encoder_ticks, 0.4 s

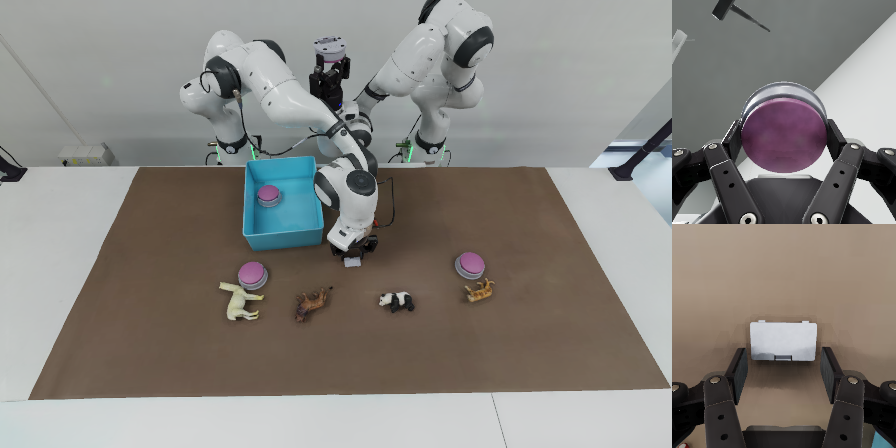R joints 39 41 0 -83 0 123 35, 554 53 20, 0 0 -100, 8 -100 0, 59. L joints -14 22 -51 -142 -144 29 139, 197 -13 479, 0 0 100, -75 66 0, 79. Camera 1052 -27 891, -58 3 -81, 2 100 2
2487,2510,2045,1108,2052,3445,2451,59,1892,2293,1470,432,414,2373,3625,79

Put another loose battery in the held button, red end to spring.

2491,2489,2044,1109,2049,3425,2453,56,1892,2276,1451,404,411,2359,3647,39
